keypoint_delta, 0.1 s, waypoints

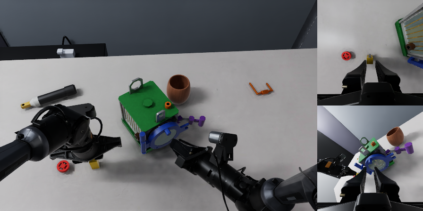R 50 605 319, -66 24 72, 62 71 34, 21. L -171 651 312, -3 98 18, 98 -1 20, 24. Camera 719, 0 81 59, 100 0 0

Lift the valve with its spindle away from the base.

R501500501501504499495498497 L499502499496500495504500497
